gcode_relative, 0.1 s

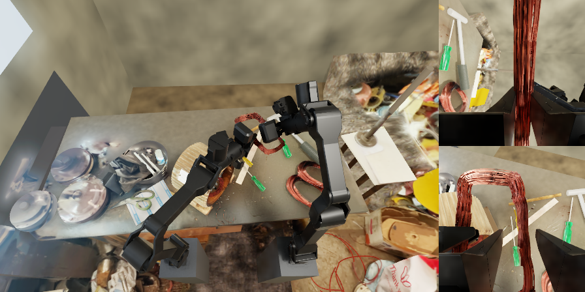R 356 -127 354, 48 39 -79, 46 -88 -15, 36. L 331 -60 333, 65 -74 -17, 11 -12 99, 8. Camera -119 45 990, 54 2 -84, -1 -100 -3

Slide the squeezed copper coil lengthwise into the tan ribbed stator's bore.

T1 G91 G1 X-11.6 Y-6.7 Z6.8 A4.9 B0.2 C-5.0 S41.7
T2 G91 G1 X0.0 Y0.0 Z0.0 A0.0 B0.0 C0.0 S0.0
